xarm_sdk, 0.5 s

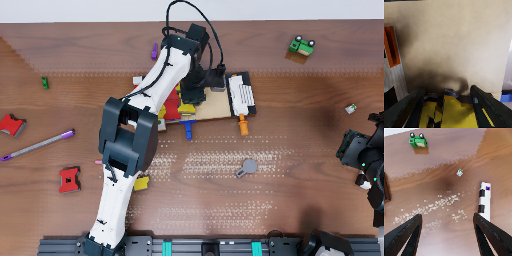R 247 -337 205, 67 -24 -70, -33 -94 1, 62. L 446 34 50, 4 -18 -98, -100 -8 -2, 58. Camera 54 30 794, 35 2 -93, 0 -100 -2
right.set_servo_cartesian([246.8, -337.5, 205.4, 179.5, -45.5, -19.2])
right.set_gripper_position(584)
left.set_servo_cartesian([446.2, 34.1, 49.8, -178.7, -10.3, -85.6])
left.set_gripper_position(546)

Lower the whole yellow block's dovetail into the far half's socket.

right.set_servo_cartesian([246.9, -337.5, 205.3, 179.5, -45.5, -19.2])
right.set_gripper_position(580)
left.set_servo_cartesian([441.9, 37.5, 52.7, -179.4, -9.8, -84.6])
left.set_gripper_position(538)
